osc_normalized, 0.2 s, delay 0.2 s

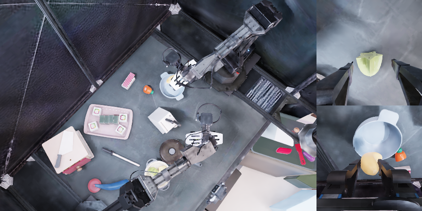R 133 -255 122, 40 -1 -92, 4 100 1, 29. L -107 -134 73, 27 -32 -91, -75 -66 1, 55. Camera -121 151 1301, 19 -21 -96, -75 -66 -1

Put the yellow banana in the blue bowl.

[0.000, 0.000, 0.000, 0.000, 0.000, 0.000, 0.62, -0.003, 0.002, -0.002, 0.000, 0.000, 0.000, -0.89]
